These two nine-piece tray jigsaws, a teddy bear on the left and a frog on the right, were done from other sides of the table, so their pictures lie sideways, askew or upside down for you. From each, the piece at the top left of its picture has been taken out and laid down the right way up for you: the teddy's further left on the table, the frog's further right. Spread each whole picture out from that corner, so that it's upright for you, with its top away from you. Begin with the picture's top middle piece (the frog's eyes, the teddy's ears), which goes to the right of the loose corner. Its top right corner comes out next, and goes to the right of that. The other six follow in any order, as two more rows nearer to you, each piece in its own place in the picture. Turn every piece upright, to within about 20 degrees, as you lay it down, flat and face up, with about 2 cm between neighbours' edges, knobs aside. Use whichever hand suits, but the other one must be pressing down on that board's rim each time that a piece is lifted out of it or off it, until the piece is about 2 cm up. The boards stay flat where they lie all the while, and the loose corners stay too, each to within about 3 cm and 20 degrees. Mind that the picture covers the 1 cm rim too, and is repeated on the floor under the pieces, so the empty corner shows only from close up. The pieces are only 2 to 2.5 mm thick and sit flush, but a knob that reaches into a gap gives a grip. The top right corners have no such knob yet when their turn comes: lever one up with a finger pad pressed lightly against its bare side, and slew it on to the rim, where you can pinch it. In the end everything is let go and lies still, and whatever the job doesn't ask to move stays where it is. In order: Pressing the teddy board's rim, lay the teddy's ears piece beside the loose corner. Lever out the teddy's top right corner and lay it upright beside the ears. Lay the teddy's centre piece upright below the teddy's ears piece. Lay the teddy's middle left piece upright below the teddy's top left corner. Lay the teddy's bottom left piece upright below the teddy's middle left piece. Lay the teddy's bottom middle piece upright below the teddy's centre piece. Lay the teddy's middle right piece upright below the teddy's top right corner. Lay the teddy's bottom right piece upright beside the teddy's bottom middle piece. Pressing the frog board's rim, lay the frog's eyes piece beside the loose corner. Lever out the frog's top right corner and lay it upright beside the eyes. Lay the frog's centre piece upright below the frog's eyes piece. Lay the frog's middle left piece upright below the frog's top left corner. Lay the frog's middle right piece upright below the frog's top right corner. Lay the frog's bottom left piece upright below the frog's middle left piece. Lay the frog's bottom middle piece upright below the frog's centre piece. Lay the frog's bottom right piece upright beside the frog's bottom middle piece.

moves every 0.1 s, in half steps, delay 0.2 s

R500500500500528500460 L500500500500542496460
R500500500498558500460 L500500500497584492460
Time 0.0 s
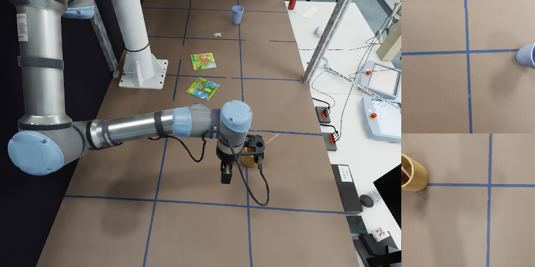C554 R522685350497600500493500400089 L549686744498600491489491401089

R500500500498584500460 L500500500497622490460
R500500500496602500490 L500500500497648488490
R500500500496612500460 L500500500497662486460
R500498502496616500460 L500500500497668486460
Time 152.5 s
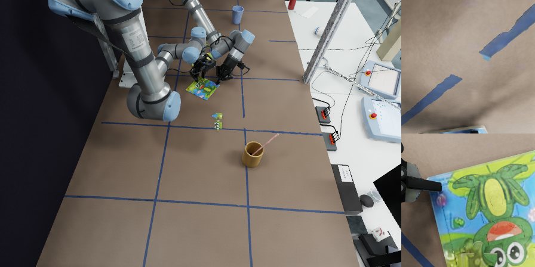C554 R501747531500600500425500434050 L527746522449576460561500421000

L498508506
L498508506
R500504500 L498508506
R500508500 L498508506
R500508500 L498508506
R500506500 L498508506
L498508506
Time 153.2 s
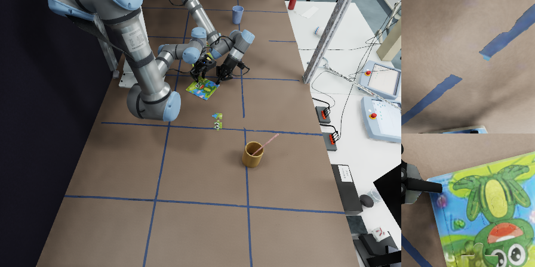C554 R502747531500600500425500434050 L527746522449576460561500421000

L498508506
R498500500500500500460 L498508506
R498500502500500500460 L498508506
R498500502500500500460 L498508506
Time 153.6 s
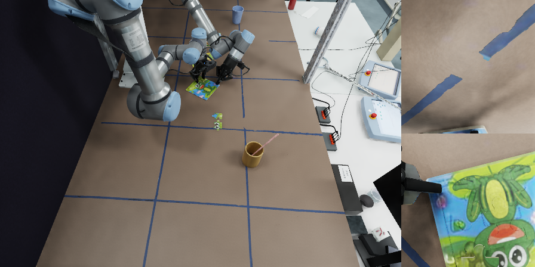C554 R502748531500600500425500434050 L527746522449576460561500421000

L498508506
R498500500500500500460 L498508506
R498500500500500500461 L498508506
R498494500500500500461 L498508506
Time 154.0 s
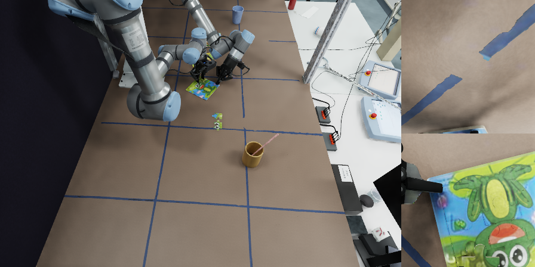C554 R502748531500600500425500434040 L527746522449576460561500421000

R498490500500500500461 L498508506
R498464500 L498508506
R500438500 L498508506
R506412474 L498508506
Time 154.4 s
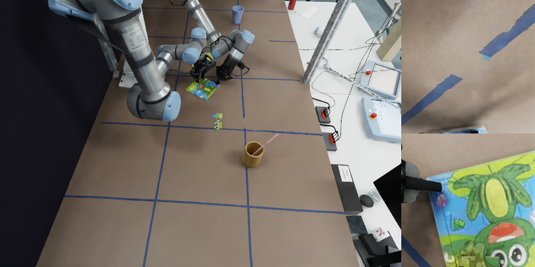C554 R501747531500600500425500434040 L527746522449576460561500421000

R515394447 L498508506
R515414447500536500490 L498508506
R513438457500572500490 L498508506
R508462473500606500490 L498508506
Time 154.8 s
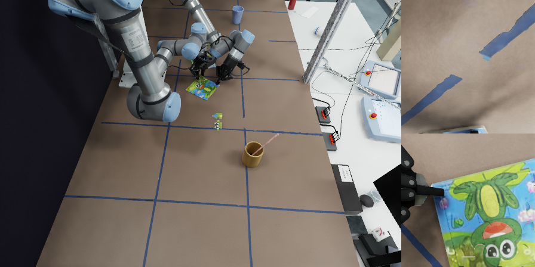C554 R502739529500600500425500434040 L527746522449576460561500421000

R505480486500628500490 L498508506
R504490494500640500490 L498508506
R504494496500646500490 L498508506
R504496498500648500490 L498508506
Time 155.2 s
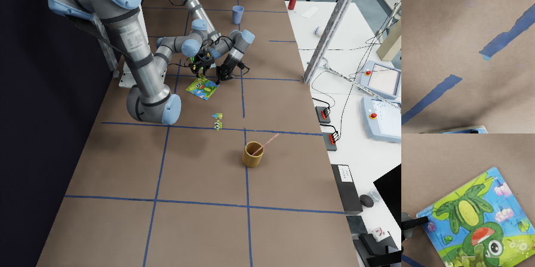C554 R502733525499600500406499466040 L527746522449576460561500421000

R504494500500650498490 L498508506
R504496502500614498490 L498508506
R504496500500578498490 L498508506
R504496502500544500490 L498508506
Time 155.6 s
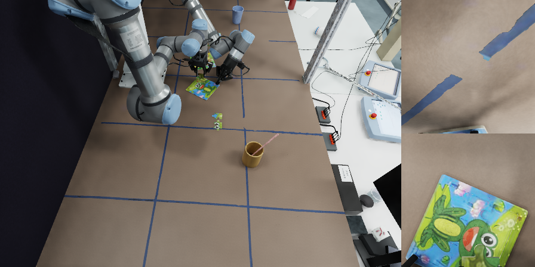C554 R503733524499600500403500526040 L527746522449576460561500421000

R502498500500522500490 L498508506
R502498502500510500490 L498508506
L498508506
L498508506
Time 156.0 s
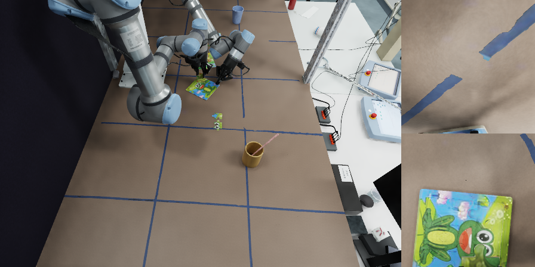C554 R503733524500600500413500549040 L527746522449576460561500421000

L498508506
L498508506
L498508506
R507504486500504500490 L498508506
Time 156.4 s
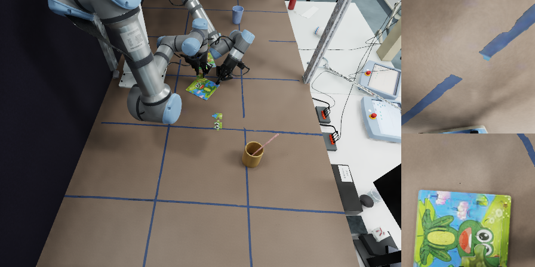C554 R503732524500600500414500551040 L527746522449576460561500421000

R525518448500516500490 L498508506
R551536392500538500490 L498508506
R577556325500562500490 L498508506
R596568257498584500490 L498508506
R578556292498572500490 L498508506
R582554250498584500490 L498508506
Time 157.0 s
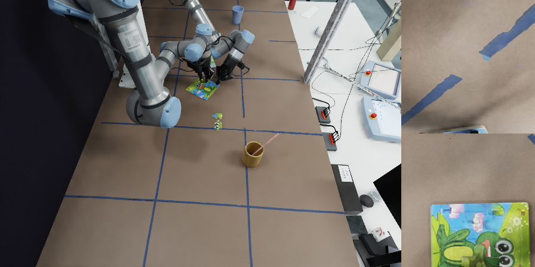C554 R508736513500600500422500562040 L527746522449576460561500421000

R576548218500594500490 L498508506
R557536268500576498490 L498508506
R549530238500586498490 L498508506
R534522227500590498490 L498508506
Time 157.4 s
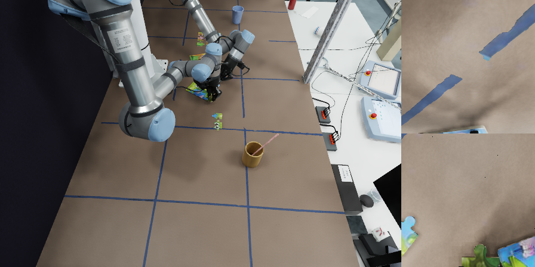C554 R519743484500600499448501585040 L527746522449576460561500421000

R522516282500572500490 L498508506
R511510279502572500490 L498508506
R503504301502564500490 L498508506
R497502336502552500490 L498508506
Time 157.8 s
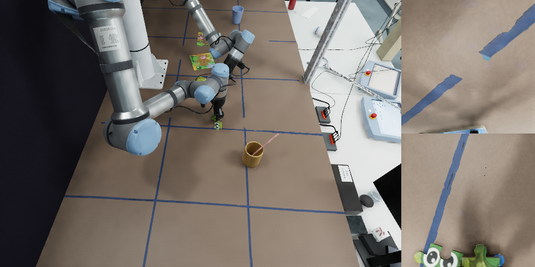C554 R524746454500600499480501598040 L527746522449576460561500421000

R496500384502538500490 L498508506
R495500428502524500490 L498508506
R496500462500512500490 L498508506
R497500482500506500490 L498508506
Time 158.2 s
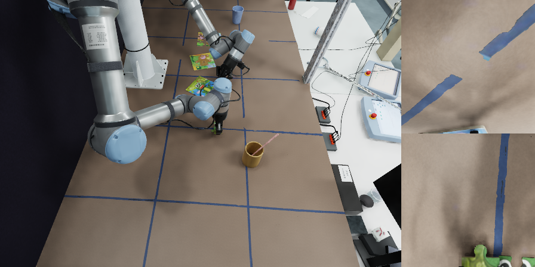C554 R524746434500600500502500600040 L527746522449576460561500421000

R497500490 L498508506
R498500496 L498508506
L498508506
L498508506
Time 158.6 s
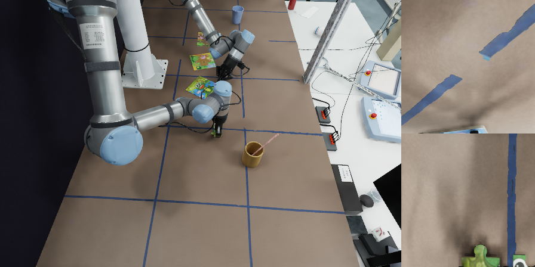C554 R524746430500600500506500600040 L527746522449576460561500421000

L498508506
L498508506
R500502502 L498508506
R500506502 L498508506
R500508502 L498508506
R500510500 L498508506
R500510500500500500514 L498508506
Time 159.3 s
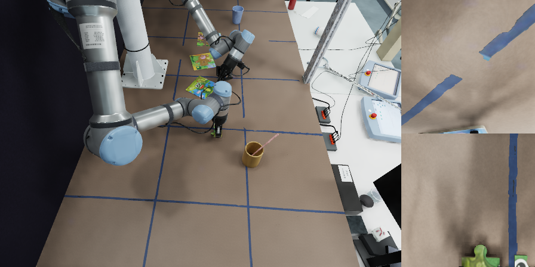C554 R524746430500600500506500600040 L527746522449576460561500421000

R500508500500500500511 L498508506
R500504500500500500511 L498508506
R500500500500500500511 L498508506
R500480500500500500511 L498508506
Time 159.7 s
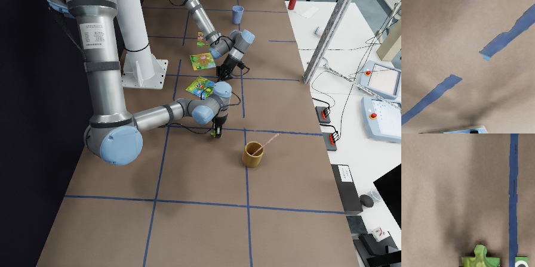C554 R524747430500600500506500600040 L527746522449576460561500421000

R500462500 L498508506
R492426531 L498508506
R484398559 L498508506
R484412557500458500500 L498508506
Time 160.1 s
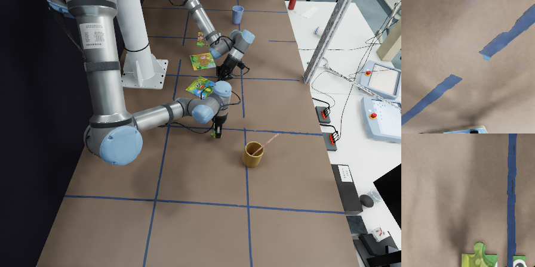C554 R524745431500600500506500600050 L527746522449576460561500421000

R487434545500414500500 L498508506
R492460529500374500500 L498508506
R495480514500346500500 L498508506
R497490508500332500500 L498508506
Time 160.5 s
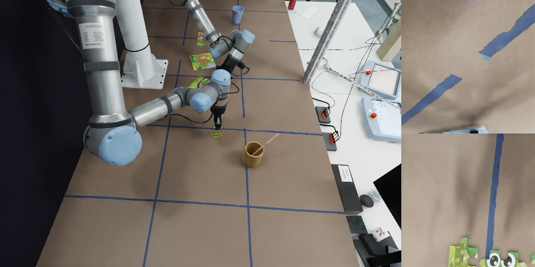C554 R522735436500600500492500600050 L527746522449576460561500421000

R498496504500324500500 L498508506
R498498500498322500471 L498508506
R498500500500320500471 L498508506
R498500500500360500471 L498508506
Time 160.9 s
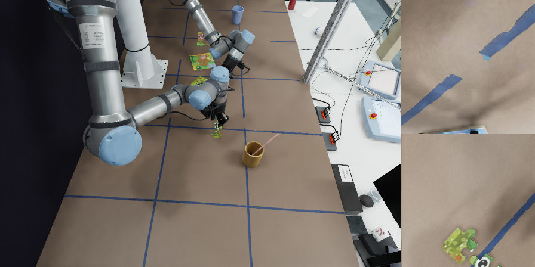C554 R522734438500600501432500574050 L527746522449576460561500421000

R500500500500400500490 L498508506
R500500500500440500479 L498508506
R500500500500468500495 L498508506
R500500500500484500500 L498508506
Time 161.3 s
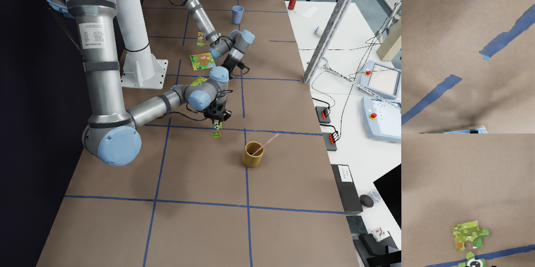C554 R522733438500600500403500523024 L527746522449576460561500421000

R500500498500494500500 L498508506
L498508506
L498508506
L498508506
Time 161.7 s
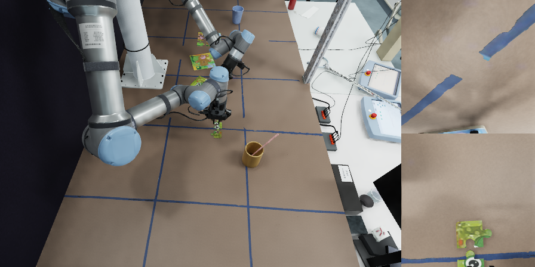C554 R522733438500600500401500513022 L527746522449576460561500421000

L498508506
L498508506
R501504512500496500500 L498508506
R499514546498482500500 L498508506
R496528598498460500500 L498508506
R486544659496436500500 L498508506
R472554718496414500500 L498508506
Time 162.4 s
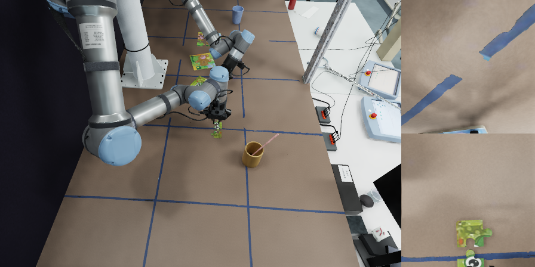C554 R522734440500600500401500510022 L527746522449576460561500421000

R454560768498396502500 L498508506
R456546721498414502500 L498508506
R438544745500408502500 L498508506
R421536758500404502500 L498508506
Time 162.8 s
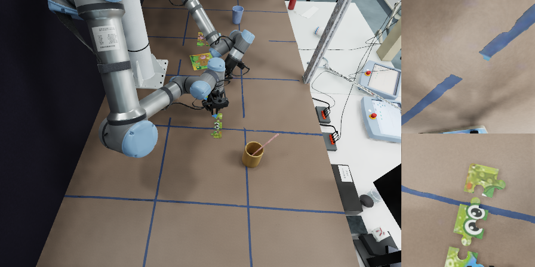C554 R520740463500600499402499479022 L527746522449576460561500421000

R431528705500424500500 L498508506
R416522720502418500500 L498508506
R408514713502422500500 L498508506
R407510703502426500500 L498508506
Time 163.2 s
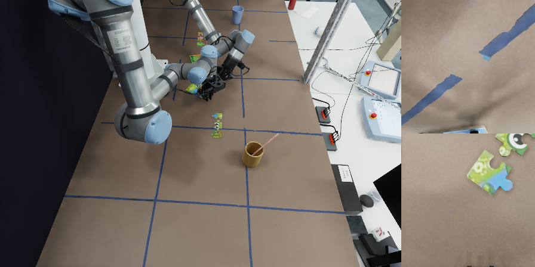C554 R512744491500600499417499445022 L527746522449576460561500421000

R419504666502438500500 L498508506
R441502614502458500500 L498508506
R462500569500474500500 L498508506
R478500538500486500500 L498508506
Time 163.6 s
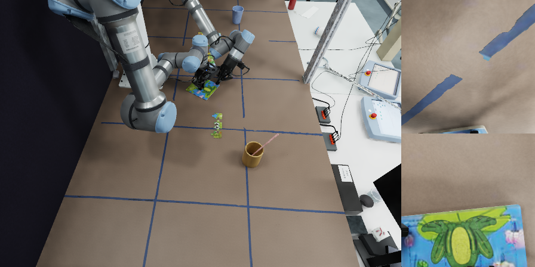C554 R502746514500600500437500422022 L527746522449576460561500421000

R489500519500494500500 L498508506
R495500510 L498508506
R496500504 L498508506
R498500502 L498508506
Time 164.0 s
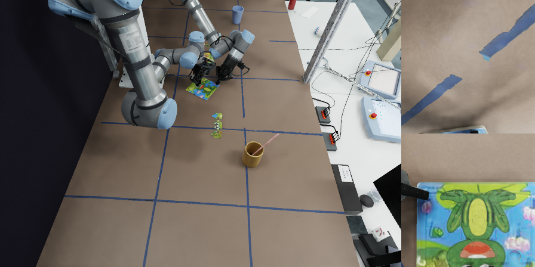C554 R499746520500600500443500418022 L527746522449576460561500421000

L498508506
L498508506
L498508506
L498508506
R502506498 L498508506
R502512498 L498508506
R502514498 L498508506
R502514498 L498508506
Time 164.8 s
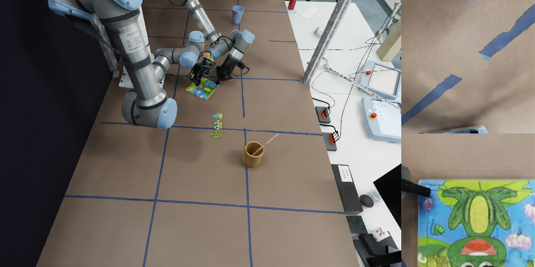C554 R498746521500600500444500417022 L527746522449576460561500421000

R502510500 L498508506
R500506500 L498508506
R500504500 L498508506
L498508506
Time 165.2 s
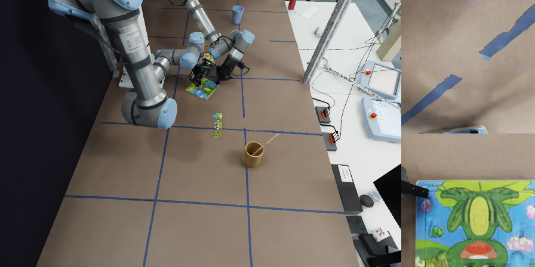C554 R499747521500600500444500417022 L527746522449576460561500421000

R498502500500500500479 L498508506
R498500502500500500479 L498508506
R498500502500500500479 L498508506
L498508506
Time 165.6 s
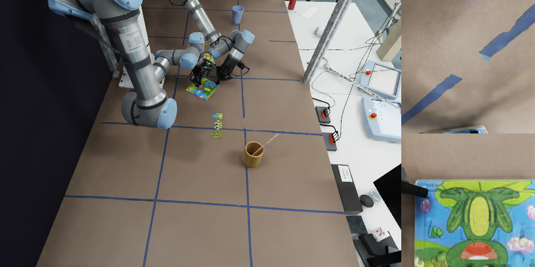C554 R499748521500600500444500417022 L527746522449576460561500421000

R500500500500500500486 L498508506
R500500500500500500488 L498508506
R500494500500500500488 L498508506
R500490500500500500488 L498508506
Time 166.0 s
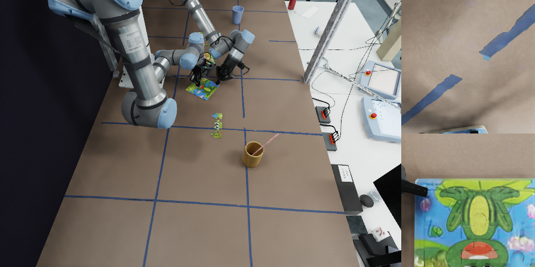C554 R498748521500600500444500417012 L527746522449576460561500421000

R500464500 L498508506
R500438500 L498508506
R503430490 L498508506
R509430477 L498508506
R507448478500546500490 L498508506
R507466482500590500490 L498508506
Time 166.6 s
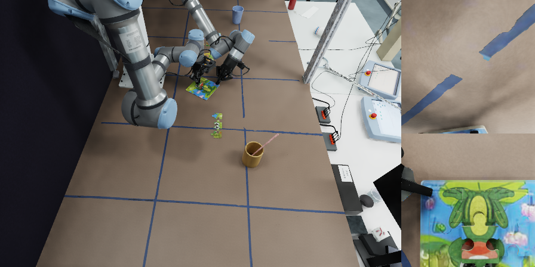C554 R498742521500600500444500417012 L527746522449576460561500421000

R503480488500634500490 L498508506
R503490492500662500490 L498508506
R502494494500678500490 L498508506
R502496496500684500490 L498508506
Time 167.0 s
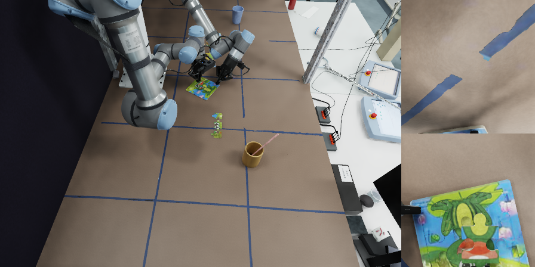C554 R499738519500600500421500438012 L527746522449576460561500421000

R502496498500690500490 L498508506
R502496500500694500490 L498508506
R502498500500654500490 L498508506
R502498500500612500490 L498508506
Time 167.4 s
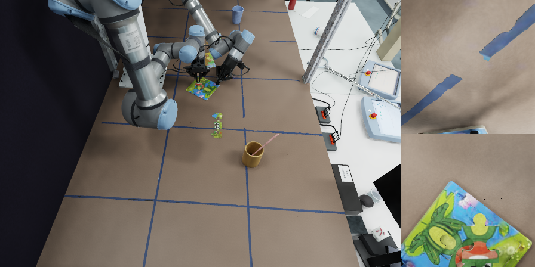C554 R499737518500600500400500504012 L527746522449576460561500421000

R502500498500572500490 L498508506
R502500498500540500490 L498508506
R502500498500520500490 L498508506
R502500498500510500490 L498508506
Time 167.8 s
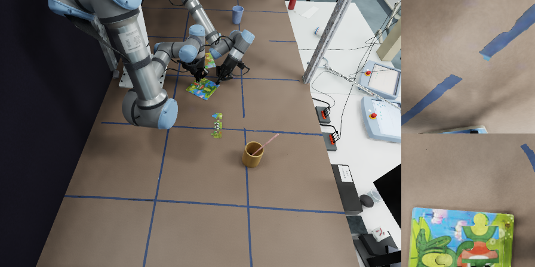C554 R499737518500600500415500553012 L527746522449576460561500421000

L498508506
L498508506
L498508506
R507502489500502500490 L498508506
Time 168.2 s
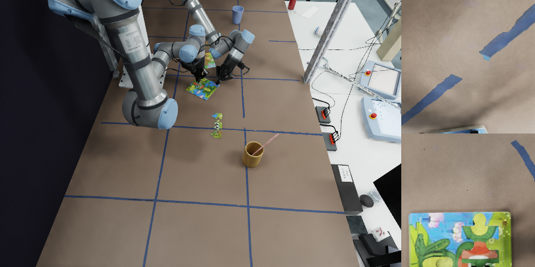C554 R499737518500600500419500558012 L527746522449576460561500421000

R519512461500514500490 L498508506
R539524415500534500490 L498508506
R559534364498556500490 L498508506
R574542313498576500490 L498508506
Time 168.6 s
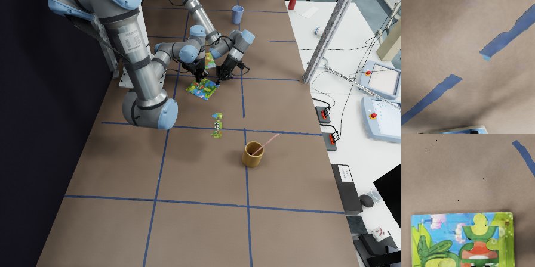C554 R500737516500600500420500560012 L527746522449576460561500421000

R581544270498594500490 L498508506
R564534311500576500490 L498508506
R560530292500584498490 L498508506
R553524278500588498490 L498508506
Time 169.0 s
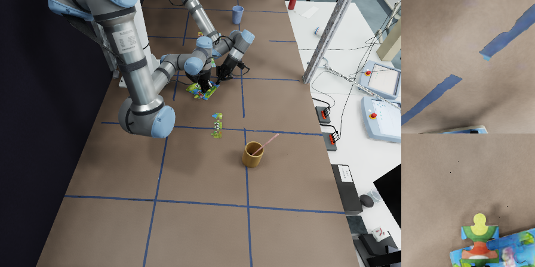C554 R508742497500600499441500581012 L527746522449576460561500421000

R546518262500594498490 L498508506
R538512263500592500490 L498508506
R526506288502582500490 L498508506
R515502337502564500490 L498508506
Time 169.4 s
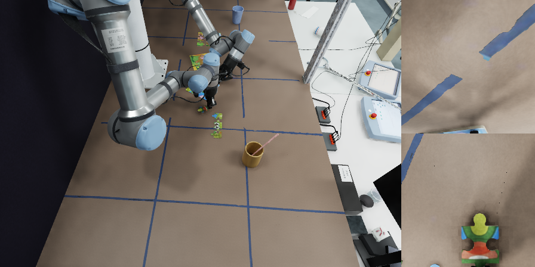C554 R515745470500600499474501596012 L527746522449576460561500421000

R507500391502542500490 L498508506
R502500436500524500490 L498508506
R500500468500512500490 L498508506
R501500484 L498508506
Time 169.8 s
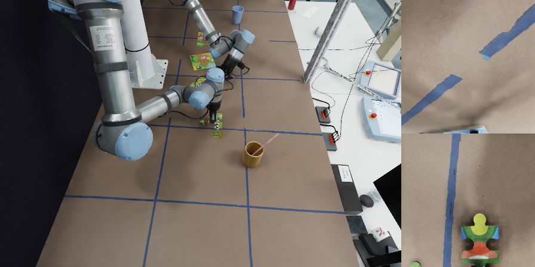C554 R518746449500600500503500600012 L527746522449576460561500421000

R500500494 L498508506
L498508506
L498508506
L498508506
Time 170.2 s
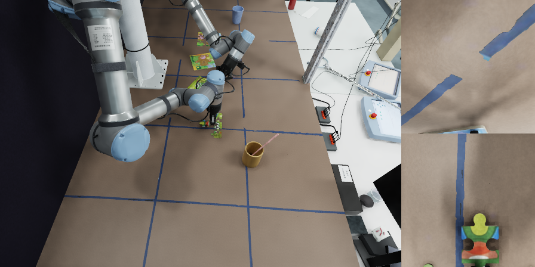C554 R518746446500600500507500600012 L527746522449576460561500421000

L498508506
L498508506
R500504502 L498508506
R500506502 L498508506
R500508502 L498508506
R500510500 L498508506
R500508500500500500514 L498508506
R500506500500500500509 L498508506
R500502502500500500509 L498508506
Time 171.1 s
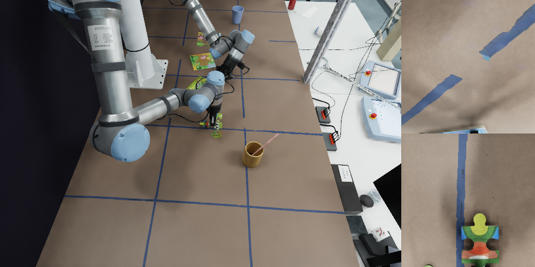C554 R518746446500600500506500600012 L527746522449576460561500421000

R500498502500500500509 L498508506
R500480502500500500508 L498508506
R500462502 L498508506
R497450512 L498508506
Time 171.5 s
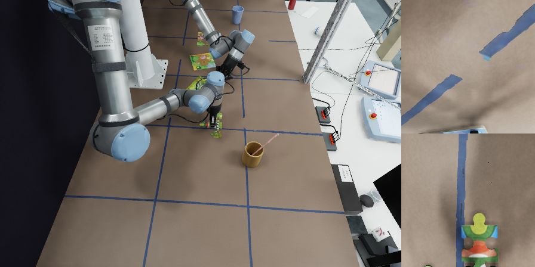C554 R518747446500600500506500600022 L527746522449576460561500421000

R495444520 L498508506
R495456518 L498508506
R497470514 L498508506
R499482508 L498508506
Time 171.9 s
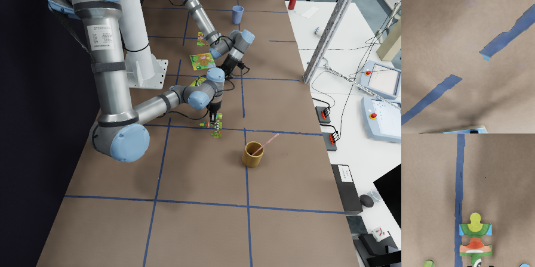C554 R518742447500600500506500600021 L527746522449576460561500421000

R500488506 L498508506
R500492502 L498508506
R500494502 L498508506
L498508506
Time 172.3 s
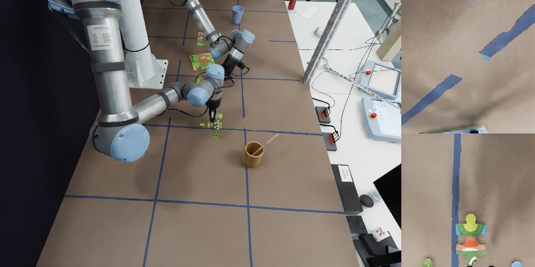C554 R517740448500600500506500600021 L527746522449576460561500421000

L498508506
L498508506
L498508506
L498508506
